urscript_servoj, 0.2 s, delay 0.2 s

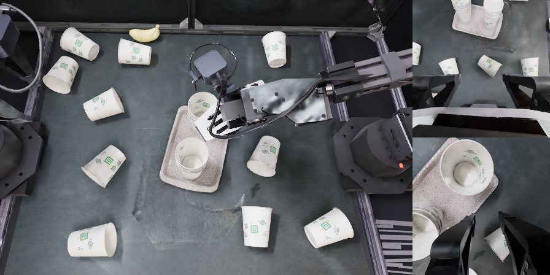R joints 6 8 12 -24 71 72, 46 -76 150, 40 7 -92, 51 -84 16, 29. L joints 6 -50 35 -1 76 7, 14 272 279, 0 -48 -88, -100 -2 1, 63. Camera -244 0 711, 40 -5 -92, -2 -100 5
servoj([0.1058, 0.1329, 0.2029, -0.4241, 1.2469, 1.2595]) # right
rq_move(140) # right
servoj([0.1072, -0.8665, 0.6122, -0.0161, 1.3307, 0.1188]) # left
rq_move(0) # left

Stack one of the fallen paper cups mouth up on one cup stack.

servoj([0.2897, 0.3248, 0.0889, -0.4585, 1.5676, 1.5471]) # right
rq_move(137) # right
